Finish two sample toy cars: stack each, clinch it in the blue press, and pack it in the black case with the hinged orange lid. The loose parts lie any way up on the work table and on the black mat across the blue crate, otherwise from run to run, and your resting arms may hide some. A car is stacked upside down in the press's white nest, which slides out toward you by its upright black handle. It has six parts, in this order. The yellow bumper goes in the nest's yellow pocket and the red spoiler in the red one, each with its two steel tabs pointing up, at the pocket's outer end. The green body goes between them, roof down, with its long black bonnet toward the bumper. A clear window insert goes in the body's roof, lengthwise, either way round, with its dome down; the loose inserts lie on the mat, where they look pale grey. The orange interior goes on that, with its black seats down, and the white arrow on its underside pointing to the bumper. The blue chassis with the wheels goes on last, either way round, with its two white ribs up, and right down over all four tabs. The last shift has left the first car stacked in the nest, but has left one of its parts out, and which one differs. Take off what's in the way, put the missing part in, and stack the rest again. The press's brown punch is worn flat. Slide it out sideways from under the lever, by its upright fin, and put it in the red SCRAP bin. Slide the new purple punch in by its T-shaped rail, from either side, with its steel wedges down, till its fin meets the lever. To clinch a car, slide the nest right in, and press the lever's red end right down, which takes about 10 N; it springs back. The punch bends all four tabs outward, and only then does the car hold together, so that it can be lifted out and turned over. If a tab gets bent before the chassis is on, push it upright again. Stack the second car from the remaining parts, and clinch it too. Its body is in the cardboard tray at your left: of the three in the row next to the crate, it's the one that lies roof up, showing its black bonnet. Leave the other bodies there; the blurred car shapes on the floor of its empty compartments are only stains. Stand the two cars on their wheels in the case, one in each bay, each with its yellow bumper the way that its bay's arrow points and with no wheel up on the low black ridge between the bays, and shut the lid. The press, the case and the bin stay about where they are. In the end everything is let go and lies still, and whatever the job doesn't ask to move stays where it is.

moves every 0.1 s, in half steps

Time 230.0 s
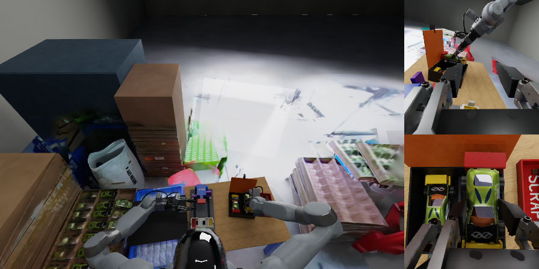C545 R587825398506587549599499489046e625693316 L493787374600502500500475403052e379748301

R500546496
R502544501
R504532502
R501524503e498520504
R500520504e499520502
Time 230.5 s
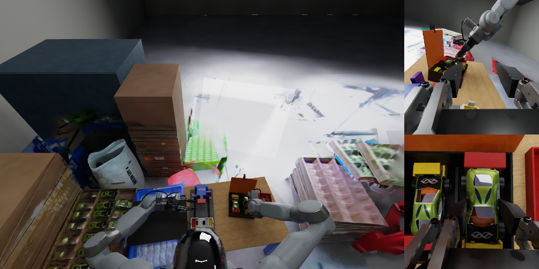C545 R587834397507588547599498490046e622698320 L493787374600502500500475403052e379748301

R502520501
R504512502
R498510504
R497510505
R499514502
